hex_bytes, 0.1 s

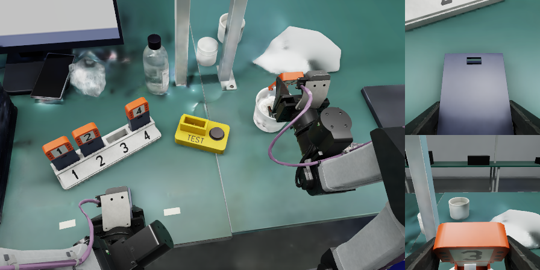R 248 526 467, -14 -2 99, 99 -1 14, 53. L -128 693 201, -16 65 74, 98 -1 22, 53. Camera 707, 7 86 51, 100 -8 0

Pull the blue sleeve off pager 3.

800800800800800800DF6800800800802802809DE3
